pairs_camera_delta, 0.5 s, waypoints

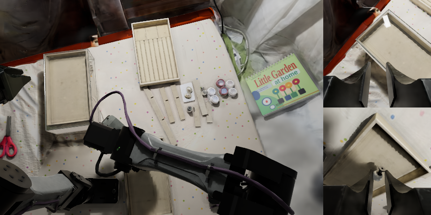R -60 148 715, -11 20 97, 64 -74 22, 19. L -363 -84 639, 54 -57 62, 79 60 -14, 25. Camera 771, 0 -24 -97

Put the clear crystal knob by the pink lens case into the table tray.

R: position x=+11 y=+10 z=+20 rotation rx=-0.1 ry=+3.8 rz=-0.5 grip=-13 | L: position x=+0 y=+0 z=+0 rotation rx=+0.0 ry=+0.1 rz=+0.0 grip=+1
